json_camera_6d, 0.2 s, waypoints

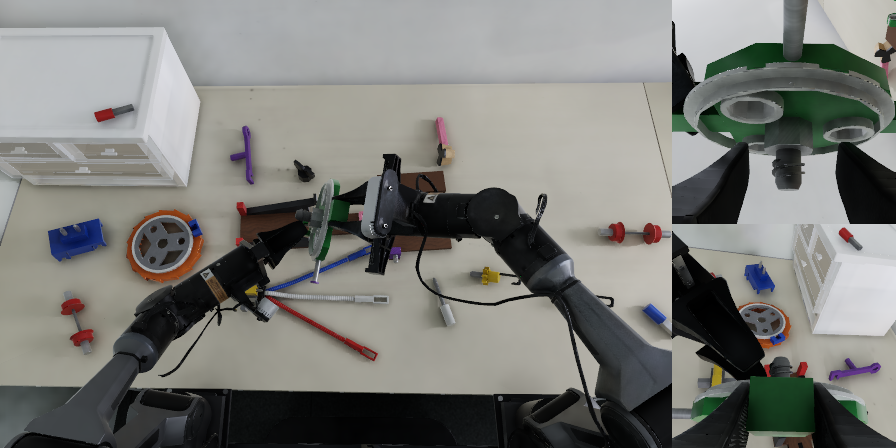R 6 -16 721, -84 -3 54, 17 -96 20, 30. L -62 15 778, 81 -52 27, -21 17 96, 45. Camera 989, -4 -37 -93
{"right": {"position": [0.006, -0.016, 0.721], "rotation": [-0.515, -0.263, -0.816, 0.170, -0.964, 0.204], "gripper": 0.030}, "left": {"position": [-0.062, 0.015, 0.778], "rotation": [0.550, 0.835, -0.032, -0.208, 0.174, 0.963], "gripper": 0.045}}

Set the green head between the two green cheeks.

{"right": {"position": [0.006, -0.016, 0.721], "rotation": [-0.515, -0.262, -0.816, 0.169, -0.965, 0.202], "gripper": 0.000}, "left": {"position": [-0.055, 0.004, 0.781], "rotation": [0.559, 0.829, -0.016, -0.214, 0.163, 0.963], "gripper": 0.046}}
